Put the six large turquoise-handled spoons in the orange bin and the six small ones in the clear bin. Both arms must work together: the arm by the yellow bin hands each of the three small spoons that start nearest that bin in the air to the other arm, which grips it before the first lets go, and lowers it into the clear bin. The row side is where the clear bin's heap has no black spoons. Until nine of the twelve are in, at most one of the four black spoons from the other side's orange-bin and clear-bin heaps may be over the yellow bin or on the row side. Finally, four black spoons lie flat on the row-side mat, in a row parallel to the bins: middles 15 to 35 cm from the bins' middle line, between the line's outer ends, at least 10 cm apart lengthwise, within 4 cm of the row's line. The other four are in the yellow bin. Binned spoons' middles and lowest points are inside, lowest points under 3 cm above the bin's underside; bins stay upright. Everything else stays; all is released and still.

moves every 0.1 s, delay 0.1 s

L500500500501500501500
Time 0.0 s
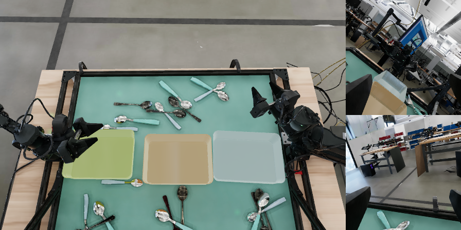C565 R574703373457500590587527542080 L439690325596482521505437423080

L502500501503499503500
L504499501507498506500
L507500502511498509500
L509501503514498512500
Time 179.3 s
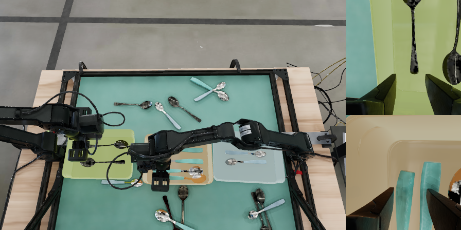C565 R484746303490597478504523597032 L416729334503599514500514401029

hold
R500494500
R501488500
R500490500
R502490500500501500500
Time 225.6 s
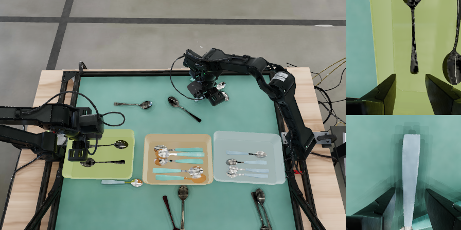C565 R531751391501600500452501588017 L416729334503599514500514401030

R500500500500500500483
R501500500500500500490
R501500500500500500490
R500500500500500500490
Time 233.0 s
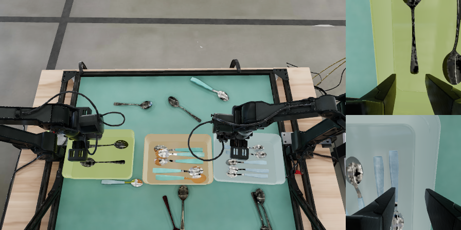C565 R550732338501600510517490598029 L416729334503599514500514401030

R456495562497517504500
R460499574497518504500
R469504583497518504500
R478507586498517505500
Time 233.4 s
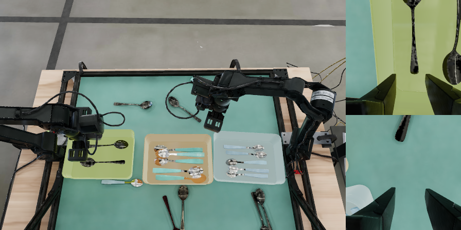C565 R534732366498600506541496591029 L416729334503599514500514401030

R489510583499515505500
R499511573499513504500
R503511557499510503500
R504508534500506501500
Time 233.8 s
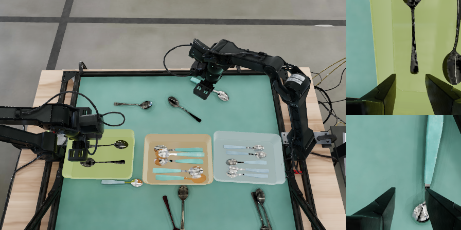C565 R533737396493600505558500581029 L416729334503599514500514401030

R502503513
hold
hold
hold
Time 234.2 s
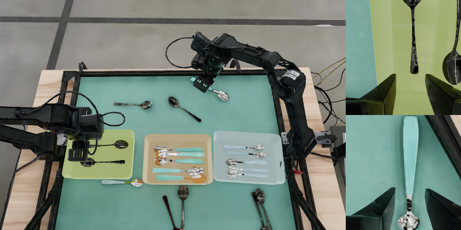C565 R533738399493600505560500580029 L416729334503599514500514401030

hold
R498505501499500499505
R498510503499500498505
R499509503
R499509502498500498500
R499509502
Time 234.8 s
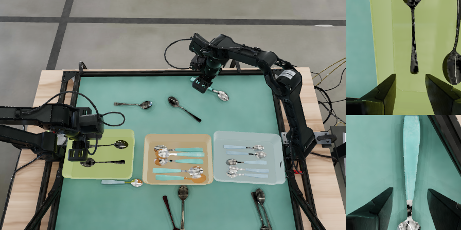C565 R532741400495600504560500580034 L416729334503599514500514401030

R499509501498500498500
R500508501
R500508502499500498500
R500508501498500497500
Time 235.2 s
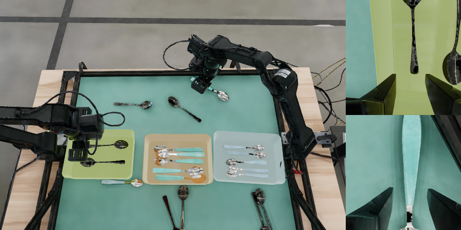C565 R532744400497600501560501580034 L416729334503599514500514401030

R499505501
R500504500
R501505500499500499500
R500505501
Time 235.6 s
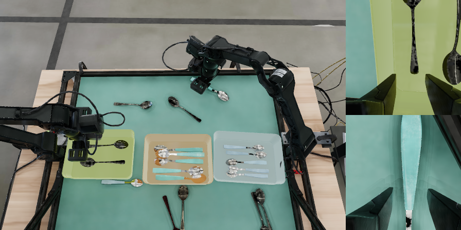C565 R532746400499600500560501580034 L416729334503599514500514401030

R500505500499500498500
R500504500
R500503500
R500503500
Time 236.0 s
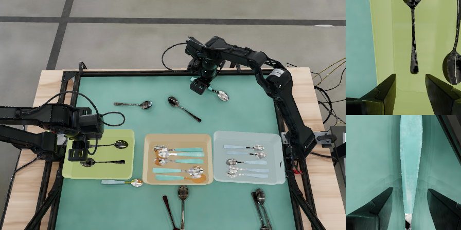C565 R532748400501600499560500580034 L416729334503599514500514401030

R500504500
R500505500
R500505500
R500505500
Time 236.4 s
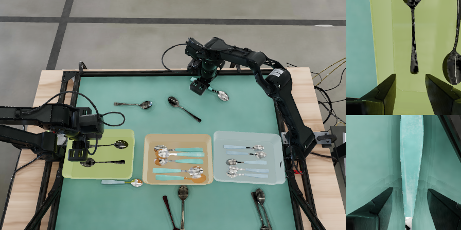C565 R532749401501600499560500580034 L416729334503599514500514401030

R500505500
R500505500
R501504499
R501503499
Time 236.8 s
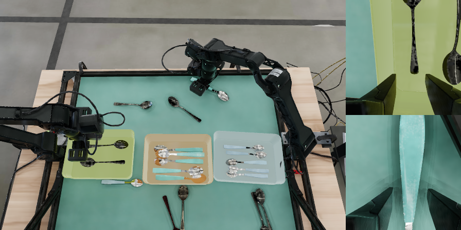C565 R532751400501600499560500580034 L416729334503599514500514401030

hold
hold
hold
hold
R500500500500500500466
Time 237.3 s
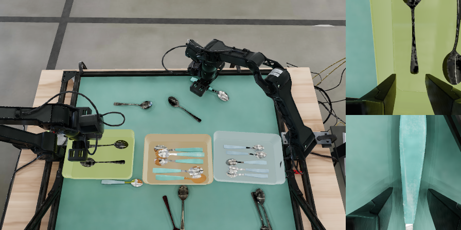C565 R532751400501600499560500580034 L416729334503599514500514401030

R500500500500500500466
R500500500500500500479
R500500500500500500486
R500500500500500500486
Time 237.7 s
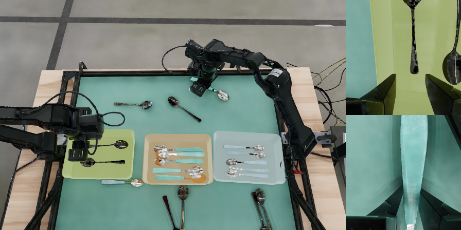C565 R532751400501600499560500580014 L416729334503599514500514401030

R500500500500500500486
R500495500
R500489500
R500486500
R500485500
R500485500
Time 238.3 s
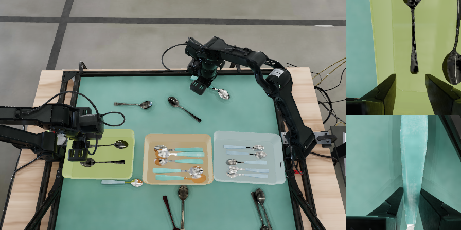C565 R532747400501600499560500580014 L416729334503599514500514401030

R500486500
R500486500
R500486500
R501491500
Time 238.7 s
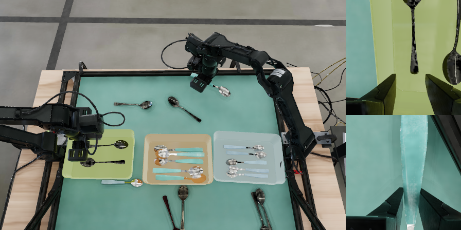C565 R532741400501600499560500580014 L416729334503599514500514401030

R500496500
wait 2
R496499496500499500490
R483496483500496500490
R467493464500491500490
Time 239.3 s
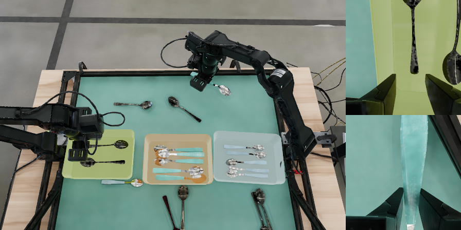C565 R529740398501600499558500582014 L416729334503599514500514401030

R455490444499487500490
R450487427499484500490
R451486414500483500490
R456485403500482500490
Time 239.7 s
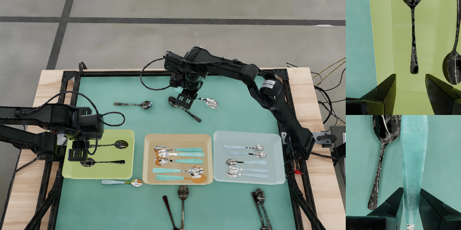C565 R510735371502600499539500592014 L416729334503599514500514401030

R465485397500481500490
R476485399500481500490
R487486405499483500490
R496488419499486500490
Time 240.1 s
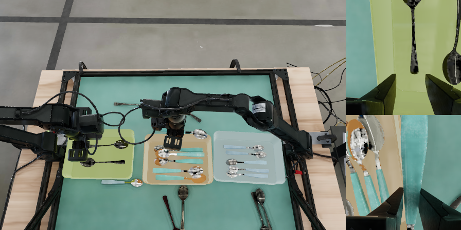C565 R499729331501600500513500599014 L416729334503599514500514401030

R501491439500490500490
R502495464500494500490
R501498486
hold
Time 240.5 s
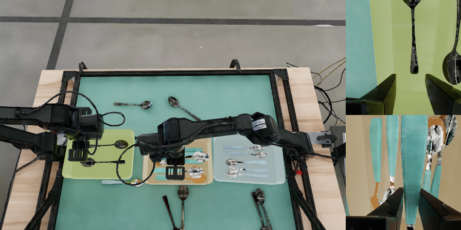C565 R499727314501600500504500600014 L416729334503599514500514401030

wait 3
R496512500
R488538499
R484559498
R488552499
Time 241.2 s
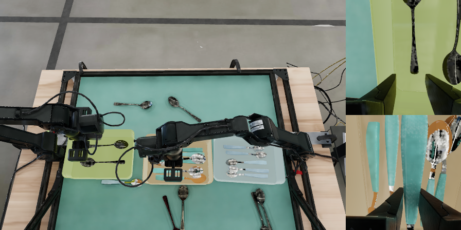C565 R495740314501600500504500600014 L416729334503599514500514401030

R494524500
R499505500
hold
hold
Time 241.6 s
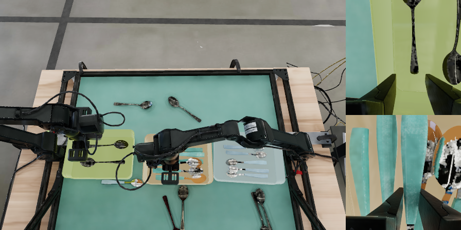C565 R494746314502600500504500600014 L416729334503599514500514401030

hold
hold
R500500500500500500520
R500500500500500500520
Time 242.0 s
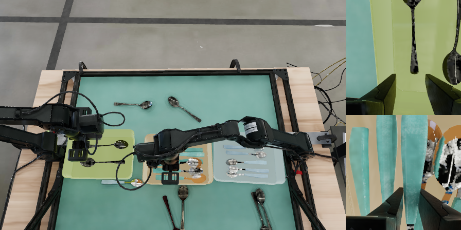C565 R494746314502600500504500600016 L416729334503599514500514401030

R500500500500500500516
hold
hold
hold
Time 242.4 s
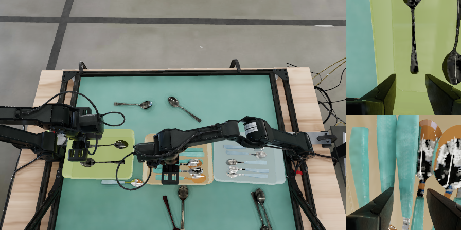C565 R494746314502600500504500600032 L416729334503599514500514401030

hold
R501494500
R502489500
R503485500
R503485500
R502486500
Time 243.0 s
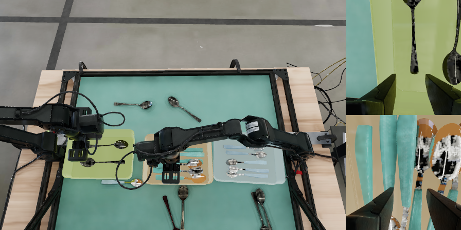C565 R495741314502600500504500600032 L416729334503599514500514401030

R503486500
R503486500
R503485500
R503486500
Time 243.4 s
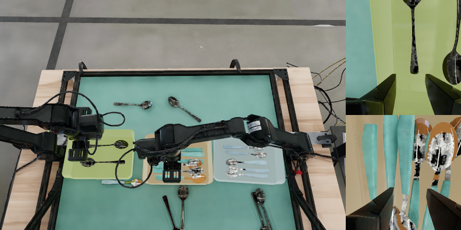C565 R496735314502600500504500600032 L416729334503599514500514401030

R503486500
R503486500
R503485500
R502492500
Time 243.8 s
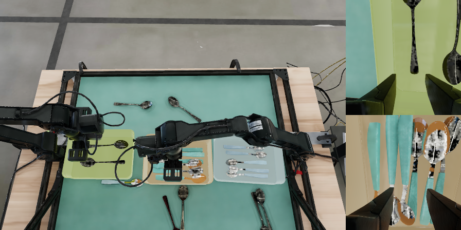C565 R497729314501600500504500600032 L416729334503599514500514401030

R500497500
hold
hold
hold
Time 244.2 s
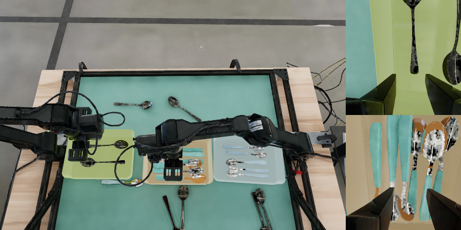C565 R497728314501600500504500600032 L416729334503599514500514401030

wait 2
R499498501500500502500
R496495501500500505500
R494493501499500507500
R492490502499500510500
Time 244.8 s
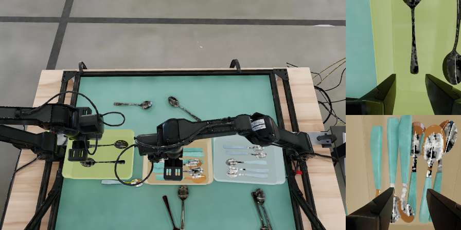C565 R496727314496600499504501600032 L416729334503599514500514401030

R491487503499500512500
R490485503499500514500
R491482503499500515500
R491480504499500517500
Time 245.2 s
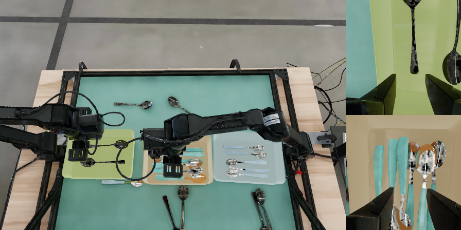C565 R492721316477597498504503600032 L416729334503599514500514401030

R493478504499500518500
R494475505499500520500
R497473506500500521500
R499472506500500521500
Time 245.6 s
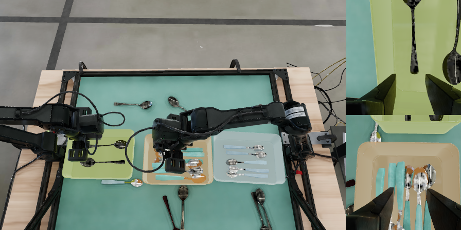C565 R489712318452588497503505600032 L416729334503599514500514401030

R502471507500500521500
R506471507500500522500
R509471507500500522500
R512471506500500522500
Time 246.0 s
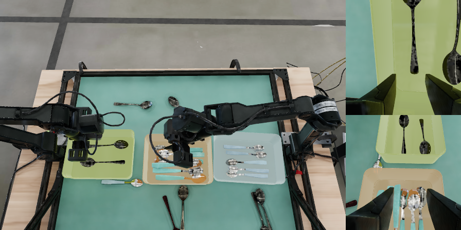C565 R491701320428569497501505600032 L416729334503599514500514401030

R516471506500501522500
R519473506500501522500
R521474506501500521500
R523477506501500520500
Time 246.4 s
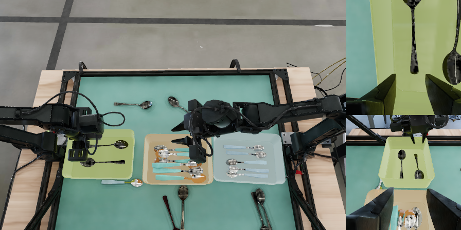C565 R497690323410544498501505600032 L416729334503599514500514401030

R524480504501501519500
R524483504501501518500
R524484503501500516500
R523487503501501514500
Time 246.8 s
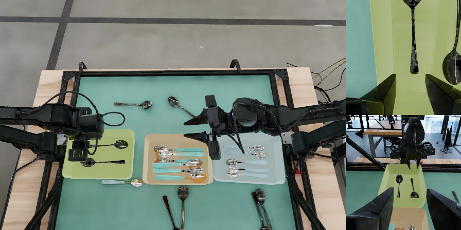C565 R506682325402520500500503600032 L416729334503599514500514401030

R521489503501501513500
R519492502501501511500
R516494502501500509500
R511496501501500506500
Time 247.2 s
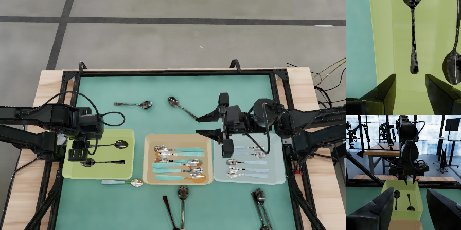C565 R514678325400505501501502600032 L416729334503599514500514401030

R506498501500501504500
R503499500
hold
hold
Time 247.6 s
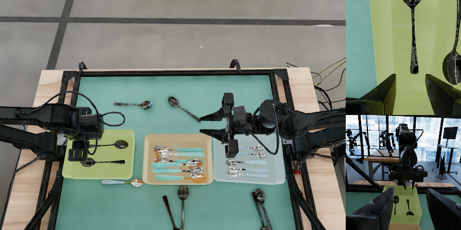C565 R515677325400501501501501600032 L416729334503599514500514401030

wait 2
L502499499500500501500
L509496497502500502500
L519492493503499502500
L527490489504499502500
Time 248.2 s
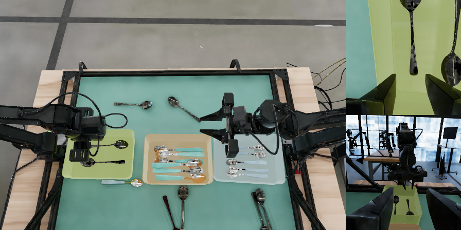C565 R515677325400501501501501600032 L419728333501599516500516401030

L534491484505499503500
L540493476507499503500
L543497468508500502500
L544502460509500501500
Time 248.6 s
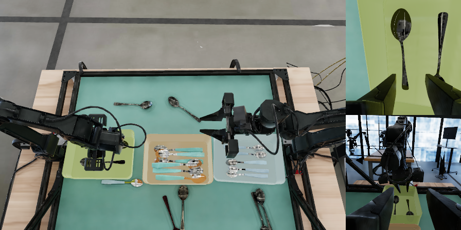C565 R515677325400501501501501600033 L435725323498597525500525403030

L541507453509500500500
L536512449509500499500
L529516448509501497500
L522519450508501496500
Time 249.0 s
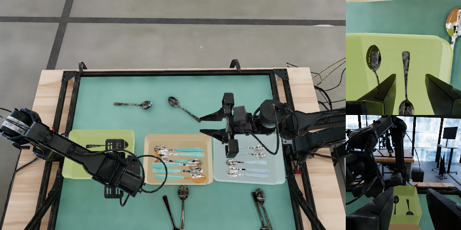C565 R515677325400501501501501600033 L450730303500593537499537407030

L514518456507501497500
L509515467505501497500
L505509480503501498500
L502504492
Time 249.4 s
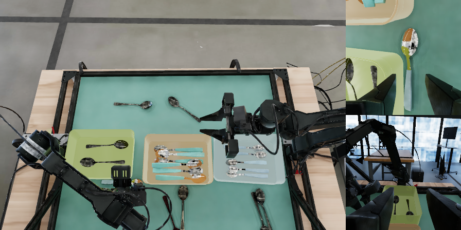C565 R515677325400501501501501600033 L453736289505590544499544410030

L501501498
hold
hold
hold
L501505504500500501487
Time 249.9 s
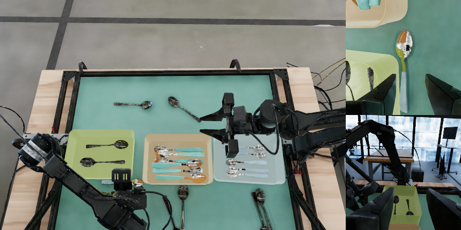C565 R515677325400501501501501600033 L454736289505590544499544410030

L501510507499500502487
L500509506499500502492
L500508505
L500509506500500502500
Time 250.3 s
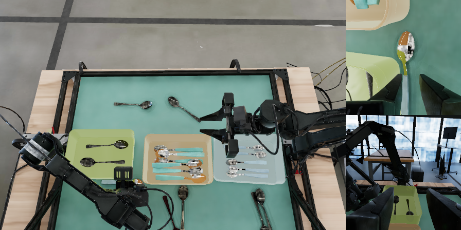C565 R515677325400501501501501600033 L454739291502590543498544410017

L500508505
L501507504499501502500
L500508504499501503500
L500507504
